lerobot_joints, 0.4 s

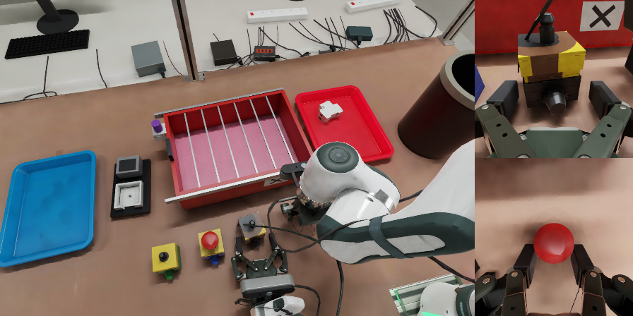R joints -120 -11 163 -149 5 160 41, 321 -234 25, 1 -1 -100, -4 -100 1, 44. L joints -89 54 5 -99 88 112 -153, 291 -88 16, 96 -9 -26, -9 -100 0, 83. Camera 143 -7 790, 47 -10 -88, -22 -98 -1
{"right_j1.pos": -120.1, "right_j2.pos": -11.5, "right_j3.pos": 163.3, "right_j4.pos": -149.2, "right_j5.pos": 5.4, "right_j6.pos": 159.6, "right_j7.pos": 41.0, "right_grip.pos": 53, "left_j1.pos": -89.5, "left_j2.pos": 54.1, "left_j3.pos": 5.4, "left_j4.pos": -99.0, "left_j5.pos": 88.4, "left_j6.pos": 111.6, "left_j7.pos": -152.7, "left_grip.pos": 100}

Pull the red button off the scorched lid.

{"right_j1.pos": -119.8, "right_j2.pos": -12.7, "right_j3.pos": 165.3, "right_j4.pos": -150.3, "right_j5.pos": 8.2, "right_j6.pos": 161.8, "right_j7.pos": 38.9, "right_grip.pos": 6, "left_j1.pos": -89.5, "left_j2.pos": 54.1, "left_j3.pos": 5.4, "left_j4.pos": -99.0, "left_j5.pos": 88.4, "left_j6.pos": 111.6, "left_j7.pos": -152.7, "left_grip.pos": 100}
